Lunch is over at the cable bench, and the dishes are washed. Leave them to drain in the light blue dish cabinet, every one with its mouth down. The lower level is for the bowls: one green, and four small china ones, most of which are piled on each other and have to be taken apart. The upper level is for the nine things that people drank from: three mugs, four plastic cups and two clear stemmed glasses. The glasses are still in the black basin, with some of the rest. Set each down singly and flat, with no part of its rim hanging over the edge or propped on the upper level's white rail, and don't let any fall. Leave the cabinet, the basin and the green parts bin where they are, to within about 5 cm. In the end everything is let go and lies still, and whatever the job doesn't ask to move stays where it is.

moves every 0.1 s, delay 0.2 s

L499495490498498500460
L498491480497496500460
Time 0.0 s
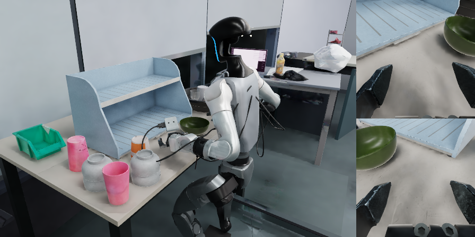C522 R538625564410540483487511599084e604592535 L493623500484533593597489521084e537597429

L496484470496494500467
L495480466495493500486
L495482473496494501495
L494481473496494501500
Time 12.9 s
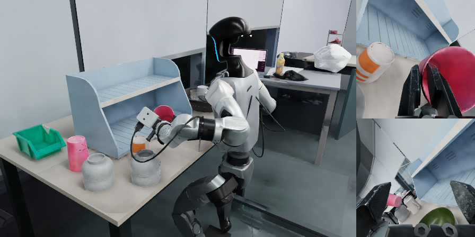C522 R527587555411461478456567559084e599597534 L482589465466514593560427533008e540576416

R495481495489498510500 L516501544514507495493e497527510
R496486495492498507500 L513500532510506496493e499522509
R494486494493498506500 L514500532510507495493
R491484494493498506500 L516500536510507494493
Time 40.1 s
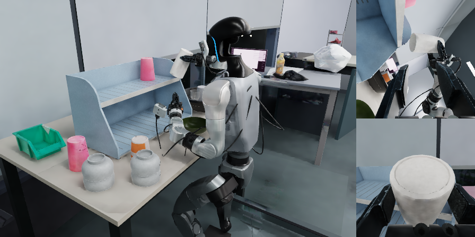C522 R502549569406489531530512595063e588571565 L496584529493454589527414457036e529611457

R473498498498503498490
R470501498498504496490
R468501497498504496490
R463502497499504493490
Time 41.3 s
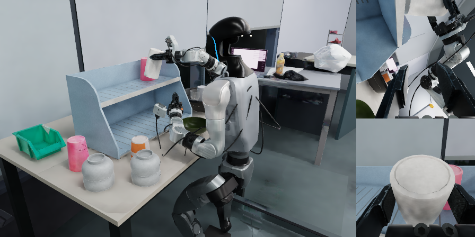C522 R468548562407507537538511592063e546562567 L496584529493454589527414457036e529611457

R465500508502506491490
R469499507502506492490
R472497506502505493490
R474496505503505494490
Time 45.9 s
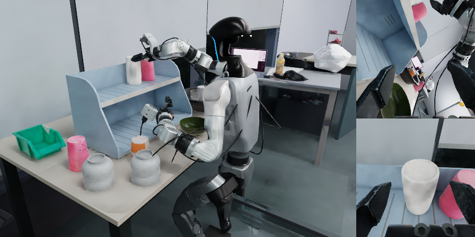C522 R452549560418528549552501586083e528551552 L485587508487479597548413487074e524604439

R505500498 L478502466489493509500e496489487
R503502500 L476504463487491509500
R501503502 L477504466487492509500
R501503501 L477503465488492509500
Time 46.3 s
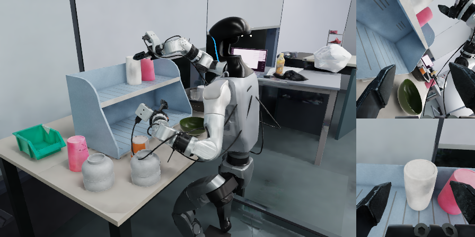C522 R454547559418528549552501586083e529551553 L479588496483491598558419503074e523599432

R501503502e498507499 L475503462487491510500
R501503502e497507499 L477503465488491509500
R501501503 L476502464488491510500
R501500502 L475501461487491511500
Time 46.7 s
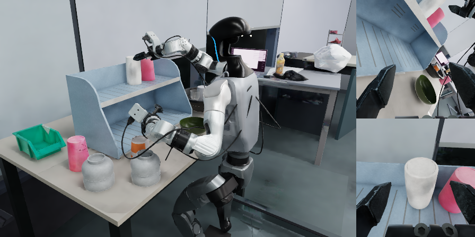C522 R454548558417530548551502586083e529552553 L473590485477504597565426518074e522593427

L476500463488492510500
L476500463488491510500
L475500460487491511500
L477499463487492511500
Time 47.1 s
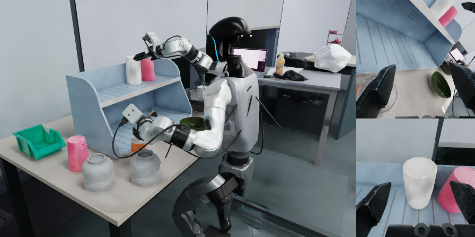C522 R454548559418529549551501586083e529553553 L467592476471513595569435530074e521588423

L476498462487492512500
L475498459486491512500
L477498462487491511500
L478497461487491511500
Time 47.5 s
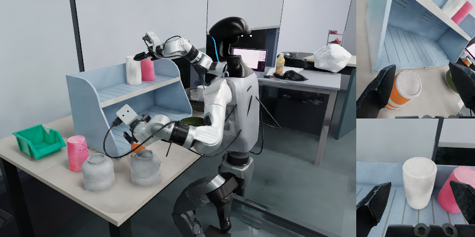C522 R454548559418529549551501586083e528553553 L461593465463523590573447544074e521584421

L477496459486492512500
L478496462487492511500
L478496461487492512500
L478497459486492512500
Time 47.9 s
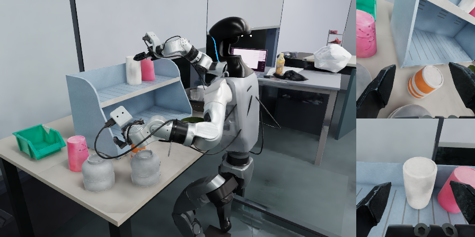C522 R454548559418529549551501586083e528553553 L454594452453532582574464557074e520580419

L480496462486493511500
L483496466487493509500
L485496469488494508500
L486496472489494508500
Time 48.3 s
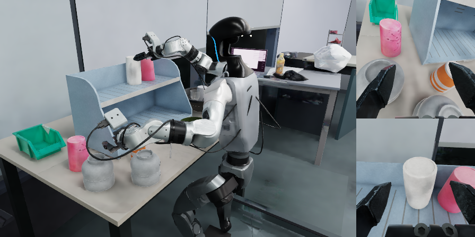C522 R454548559418529549551501586083e528553553 L449595442445537575573478565074e518578419

L488496475491495507500
L490495480493496506500
L491496483494497505500
L491497486494497505500
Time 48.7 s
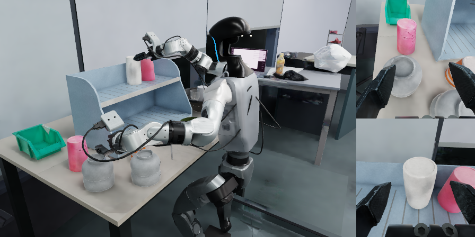C522 R454548559418529549551501586083e528553553 L445596434438540567570491570074e517577419

L492498488494497504500
L492498488494497504500
L492498488495497504500
L491497488495497504500
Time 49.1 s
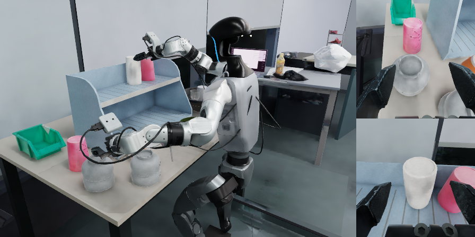C522 R454548559418529549551501586083e528553553 L443597432436541565570495571074e515577420

L494496490496498503500
L496495492496498502500
L497494493497499502500
L498493494497499502500
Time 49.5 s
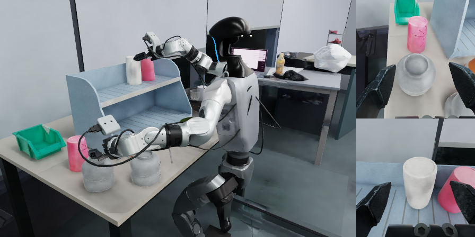C522 R454548559418529549551501586083e528553553 L442599430434541563569498573074e514577421

L498493494498499502500
L498493494
L498494496
L499496497
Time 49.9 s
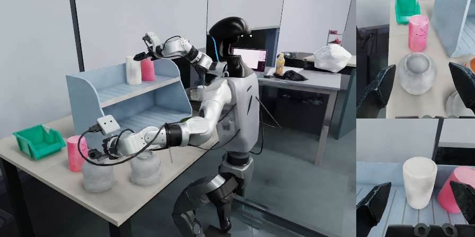C522 R454548559418529549551501586083e528553553 L441598430434542562569500573074e514577421

L499497499
hold
hold
hold
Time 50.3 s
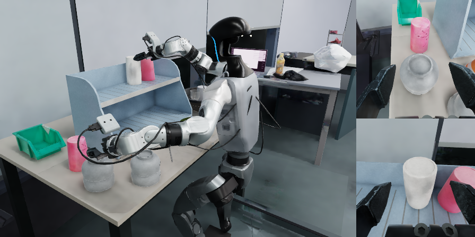C522 R454548559418529549551501586083e528553553 L441597429433542562568501573074e514577421

hold
L497506503
L494512506
L493517508
L493521507
L494521507
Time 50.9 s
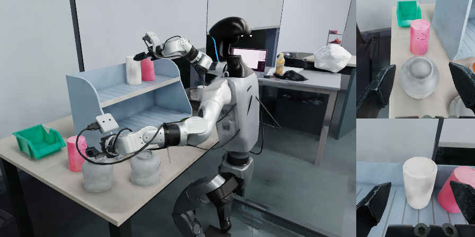C522 R454548559418529549551501586083e528553553 L439598430433540562569502573074e512577422

L494521507
L495520507
L494519507
L495517506
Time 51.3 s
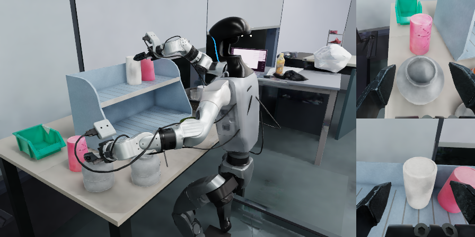C522 R454548559418529549551501586083e528553553 L436603433433541562568501573074e510580424

L496517506
L498514505
L498512505
L499508503499500498464
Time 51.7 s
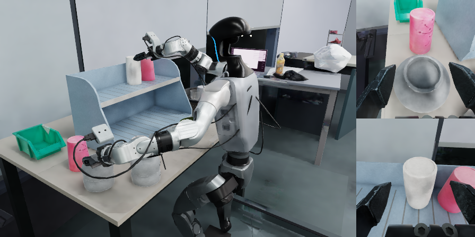C522 R454548559418529549551501586083e528553553 L434608435433541562568501573074e507582427

L500506503499500498464
L501505503500500498478
L501504502500500499483
L501504502500500499483
